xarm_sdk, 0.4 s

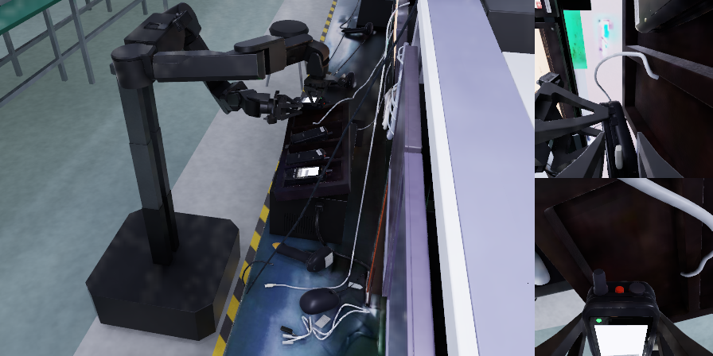R 675 35 309, 4 -1 -100, -26 -96 0, 54. L 616 0 283, 100 5 -2, -2 -1 -100, 25. Base. Camera 803 -1519 1143, -16 78 -61, 98 20 0
right.set_servo_cartesian([674.9, 35.5, 308.7, 180.0, -2.3, -15.3])
right.set_gripper_position(459)
left.set_servo_cartesian([615.6, 0.2, 283.5, -90.9, -0.2, -87.4])
left.set_gripper_position(217)
base.move(0.0, 0.0, 0.0)

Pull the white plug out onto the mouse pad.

right.set_servo_cartesian([675.1, 35.5, 308.7, 179.9, -2.4, -15.3])
right.set_gripper_position(107)
left.set_servo_cartesian([620.4, 1.8, 284.0, -90.8, -0.1, -87.2])
left.set_gripper_position(64)
base.move(-0.1, 0.0, 0.0)
